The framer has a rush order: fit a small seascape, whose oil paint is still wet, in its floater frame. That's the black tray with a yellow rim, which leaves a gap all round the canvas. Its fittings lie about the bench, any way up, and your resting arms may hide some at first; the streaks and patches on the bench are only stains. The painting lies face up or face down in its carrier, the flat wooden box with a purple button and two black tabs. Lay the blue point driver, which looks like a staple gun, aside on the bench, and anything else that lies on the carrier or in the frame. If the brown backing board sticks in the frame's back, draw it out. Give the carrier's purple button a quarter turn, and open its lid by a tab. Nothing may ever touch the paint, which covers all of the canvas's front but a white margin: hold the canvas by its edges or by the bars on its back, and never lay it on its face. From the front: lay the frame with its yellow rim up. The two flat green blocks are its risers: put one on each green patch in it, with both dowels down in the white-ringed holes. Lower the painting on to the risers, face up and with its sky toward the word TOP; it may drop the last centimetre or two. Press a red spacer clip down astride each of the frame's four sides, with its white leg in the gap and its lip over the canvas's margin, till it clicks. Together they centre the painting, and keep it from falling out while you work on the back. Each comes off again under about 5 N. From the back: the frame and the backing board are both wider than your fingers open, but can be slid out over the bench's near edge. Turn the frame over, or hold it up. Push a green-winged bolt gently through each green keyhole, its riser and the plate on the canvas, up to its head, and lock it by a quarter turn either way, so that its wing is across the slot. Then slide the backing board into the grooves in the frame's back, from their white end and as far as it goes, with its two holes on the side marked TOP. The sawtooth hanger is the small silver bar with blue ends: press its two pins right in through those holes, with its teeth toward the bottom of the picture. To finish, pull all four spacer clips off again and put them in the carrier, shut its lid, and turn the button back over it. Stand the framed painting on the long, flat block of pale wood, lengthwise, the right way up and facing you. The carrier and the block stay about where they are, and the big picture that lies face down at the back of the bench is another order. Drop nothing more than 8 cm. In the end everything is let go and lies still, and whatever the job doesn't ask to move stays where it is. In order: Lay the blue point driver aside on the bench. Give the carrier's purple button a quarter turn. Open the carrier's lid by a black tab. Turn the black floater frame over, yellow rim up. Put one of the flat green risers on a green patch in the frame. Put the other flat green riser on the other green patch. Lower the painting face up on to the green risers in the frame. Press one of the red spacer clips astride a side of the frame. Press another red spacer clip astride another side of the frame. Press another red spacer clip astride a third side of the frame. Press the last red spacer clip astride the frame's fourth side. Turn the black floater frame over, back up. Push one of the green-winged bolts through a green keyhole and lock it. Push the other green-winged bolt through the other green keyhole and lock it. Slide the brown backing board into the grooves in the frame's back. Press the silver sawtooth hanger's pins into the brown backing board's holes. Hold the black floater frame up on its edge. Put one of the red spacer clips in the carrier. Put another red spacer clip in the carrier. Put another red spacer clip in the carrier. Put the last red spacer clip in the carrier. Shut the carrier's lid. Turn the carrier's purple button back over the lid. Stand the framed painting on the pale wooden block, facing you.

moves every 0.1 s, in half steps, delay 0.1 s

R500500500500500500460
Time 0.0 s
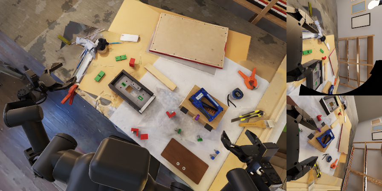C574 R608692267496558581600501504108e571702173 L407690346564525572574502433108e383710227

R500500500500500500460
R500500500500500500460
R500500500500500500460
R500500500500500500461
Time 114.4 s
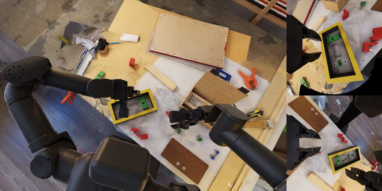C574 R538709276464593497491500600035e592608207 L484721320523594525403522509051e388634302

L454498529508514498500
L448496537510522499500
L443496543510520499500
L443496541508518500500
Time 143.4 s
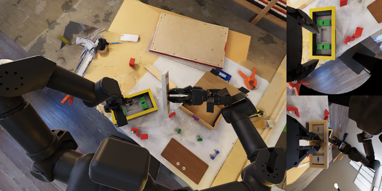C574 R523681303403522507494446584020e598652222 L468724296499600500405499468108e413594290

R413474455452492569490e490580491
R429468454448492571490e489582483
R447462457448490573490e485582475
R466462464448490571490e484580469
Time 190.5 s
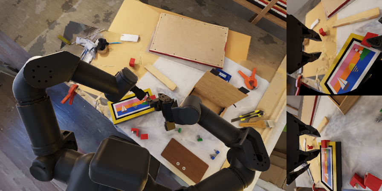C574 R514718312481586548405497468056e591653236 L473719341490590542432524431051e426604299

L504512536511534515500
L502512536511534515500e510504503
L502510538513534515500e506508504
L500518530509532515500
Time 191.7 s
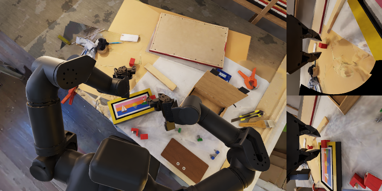C574 R514718312481586548405497468056e591653236 L479725364509574566400508505051e434606299

L497510512502510504500
L499508510502508504500
L503502514504510504500e481512509
L501506510504510504500e475516513
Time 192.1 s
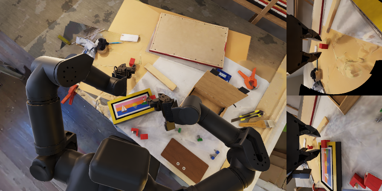C574 R514718312481586548405497468056e591653236 L480726367513572568401504515051e432608301

L499506510502508502500
L502506508502510504500
L501504512504510504500
L501504510504508504500e479514509
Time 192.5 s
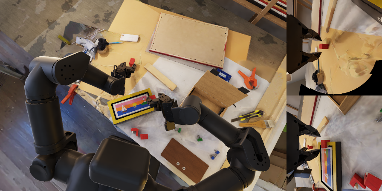C574 R514718312481586548405497468056e591653236 L480726370516571569403501522051e428610302

L500504504e477514509
L500504500
L504502498
hold
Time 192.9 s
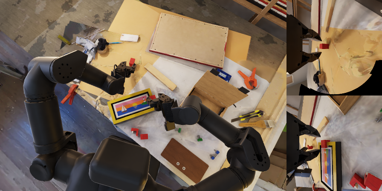C574 R514718312481586548405497468056e591653236 L480727370517571569403499524051e427612303

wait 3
L506516508500504500500
L509530515
L503528510502502500500
L504524506e489530513
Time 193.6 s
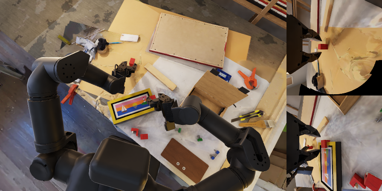C574 R514718312481586548405497468056e591653236 L481731372518570569403500526051e427615305

L502524508e485530513
L500524508
L504518506
L504514504
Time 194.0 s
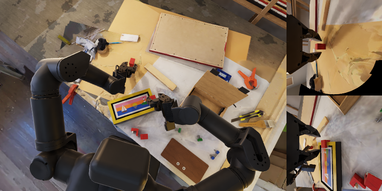C574 R514718312481586548405497468056e591653236 L481734374518570569403499526051e426620307

L504512502e490516505
L504510502500502500500e486516507
L500512504
L502512504
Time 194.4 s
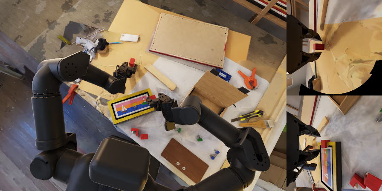C574 R514718312481586548405497468056e591653236 L482737375518570569404499526051e425623308

L502508502
L502504500500502500460
L502500498500502500460
L500500498500502500460
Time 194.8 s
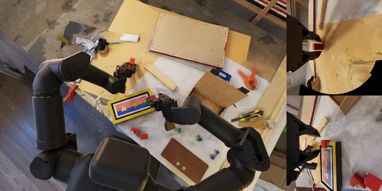C574 R514718312481586548405497468056e591653236 L482738375519570569404500527035e426624308

L500502498500500500472
L500502500500500500472
L500502500500500500472
hold
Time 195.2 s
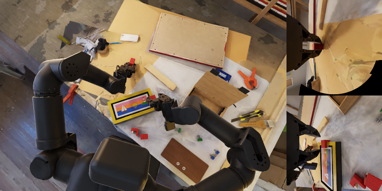C574 R514718312481586548405497468056e591653236 L482738375519569569404500527029e425622308

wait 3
L500470496
L500438496498500500490
L495416478484494499490
L493416455472490498490
L499416448470492496490
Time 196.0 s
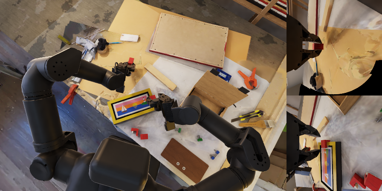C574 R514718312481586548405497468056e591653236 L480728370516576562403501524029e421614304

L497426448468490496490
L497438450466490496490
L499446454468490496490
L499462456468488498490
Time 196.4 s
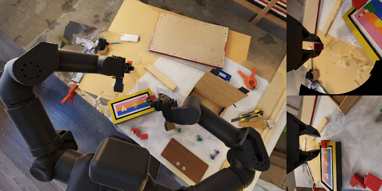C574 R514718312481586548405497468056e591653236 L479716357513590541401508515029e413604298

L501474456468490498490
L501484458468490496490
L500492460466488496490
L501498458466488498490e509512511
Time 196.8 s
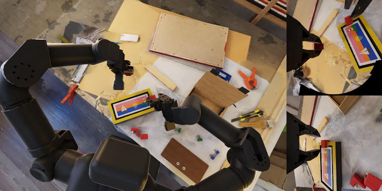C574 R514718312481586548405497468056e591653236 L479712345512598515401512503029e411604298

L501498458466490498490e509514511
L497498458466490500490
L497502458466488500490
L499502456466490500490
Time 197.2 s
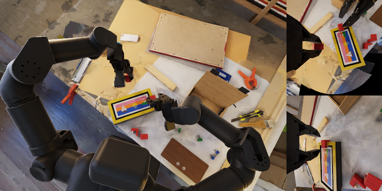C574 R514718312481586548405497468056e591653236 L479712335513599490401512492029e412608301

L499500456464490498490
L500502460464488498490
L498506462466488498490
L498508462466490498490
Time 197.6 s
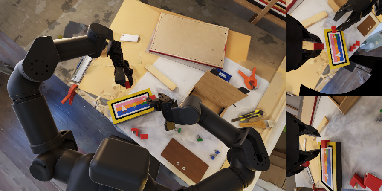C574 R514718312481586548405497468056e591653236 L479712326515593465402509482029e412615304

L498508466466490500490
L499508482480494499490
L499510486482494499490
L501508484476492499490
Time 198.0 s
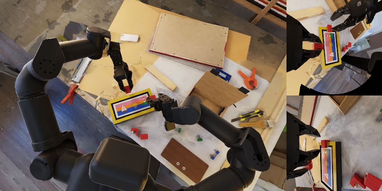C574 R514718312481586548405497468056e591653236 L479713320518584449403506475029e413622307

L497512486478492499490
L498508492488496499490
L500504494490498499490
L500502492488496499490
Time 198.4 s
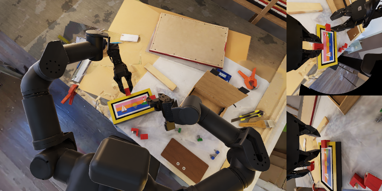C574 R514718312481586548405497468056e591653236 L479715318520578440404503471029e413628309

L501508490488496499490
L500506492488496499490
L498506492486496499490
L498504494490496499490
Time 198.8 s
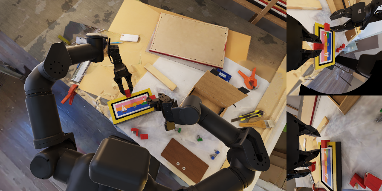C574 R514718312481586548405497468056e591653236 L479716315522572434405500468029e413631310

hold
hold
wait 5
L502504502
L504508502502500500490
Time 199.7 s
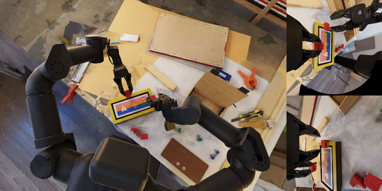C574 R514718312481586548405497468056e591653236 L479716315523570433406500467029e413633310

L506510502504500500490
L506508500
L502510498
L502512500502502502490
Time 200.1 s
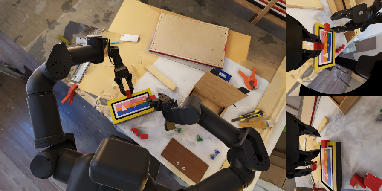C574 R514718312481586548405497468056e591653236 L480718316524571434406500467029e414633310

L502514500
L502510500
L500510498
L502512498
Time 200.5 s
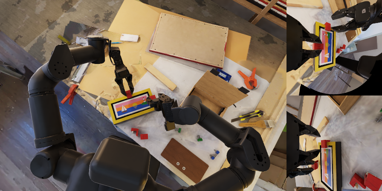C574 R514718312481586548405497468056e591653236 L480720316523572434406500467029e414634310

L500512498
L500512500
L500512500
L500512498
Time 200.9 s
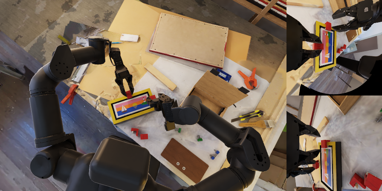C574 R514718312481586548405497468056e591653236 L480721316523572434406500467029e415635310

L502512498
L502512500
L500512500
L500512500
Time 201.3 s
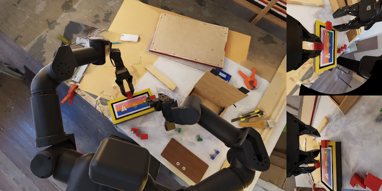C574 R514718312481586548405497468056e591653236 L480723316523572434405500467029e415637311

L500514500
L498514500
L498512500
L498510500
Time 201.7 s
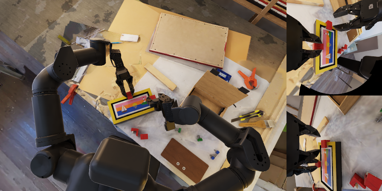C574 R514718312481586548405497468056e591653236 L480725315523572434406500467029e416638311

L498512500
L498512500
L498512500
L498512500
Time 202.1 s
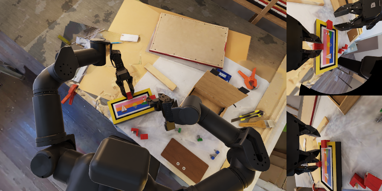C574 R514718312481586548405497468056e591653236 L480726315523572434405500467029e416639311

L500514500
L500500500500500500490
hold
hold
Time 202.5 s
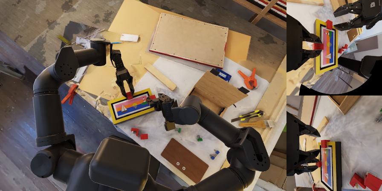C574 R514718312481586548405497468056e591653236 L480726315523572434405501468029e416639311

hold
L500502500500500500515
L500502500500500500515
L500502500500500500513
L500502500500500500506
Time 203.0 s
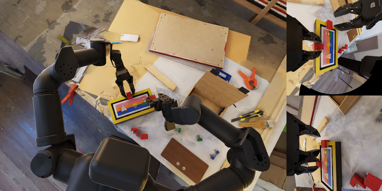C574 R514718312481586548405497468056e591653236 L480726315523572434405501468040e416639311

hold
hold
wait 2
L500470500
L500440500
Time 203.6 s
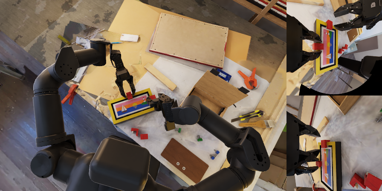C574 R514718312481586548405497468056e591653236 L480725315523571434405500468043e416638311

L502452504
L500484502
hold
hold
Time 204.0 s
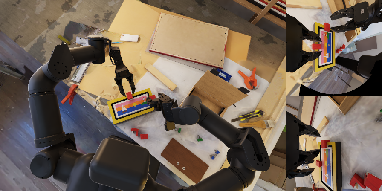C574 R514718312481586548405497468056e591653236 L480719315523572434405501468043e414634310

hold
R500500500500500500492
R500500500500500500492
R500500500500500500494
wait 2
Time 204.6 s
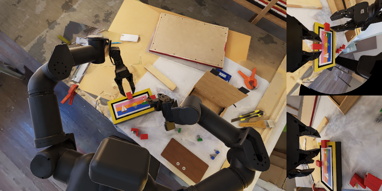C574 R514718312481586548405497468050e591652236 L480719315523572434405501468043e414634310

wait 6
Re500498500
R496500498500498500500e500492502
R492502494500494498500e498482506
R490504491498490496500e498472508
R489506489498488496500e495464510
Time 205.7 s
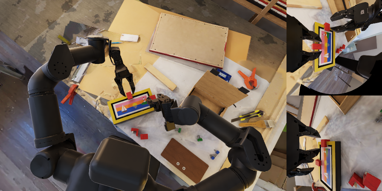C574 R512718311480586547407498464049e591649237 L480719315523572434405501468043e414634310

R491508485498488494500e495456510
R497510482498486492500e494446508
R503512480499486490500e494438506
R517512479497486490500e492432502
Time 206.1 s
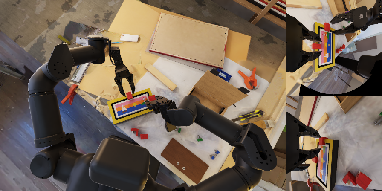C574 R511720307479588544410501456049e590639238 L480719315523572434405501468043e414634310

R528514474497486488500e490426495
R541512476497490486500e489422489
R554510471495492488500e485418483
R570506474495496488500e483414475
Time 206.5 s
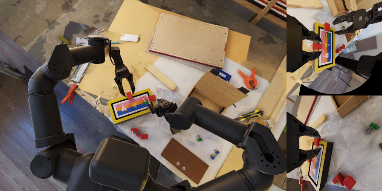C574 R517723301481590539415505448049e587624236 L480719315523572434405501468043e414634310

R582500473493498486500e482414469
R592492471493500486500e478416461
R598484472495504488500e479416451
R604478468496508492500e478420441
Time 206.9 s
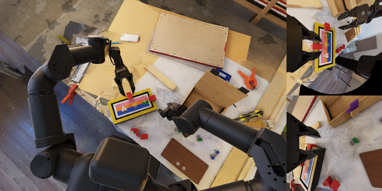C574 R534722295488594533415508447049e584607228 L480719315523572434405501468043e414634310

R606470466498512494500e476426432
R604462464498514494500e474432428
R598456464500516496500e472440426
R590454461502518500500e473446422
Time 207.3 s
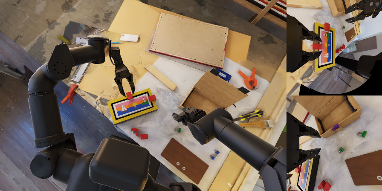C574 R551717288492594532412509453049e580595216 L480719315523572434405501468043e414634310

R583452459504518504500e473454420
R573450460506518504500e473464420
R562452462506518506500e473472422
R550454465508516508500e474478426
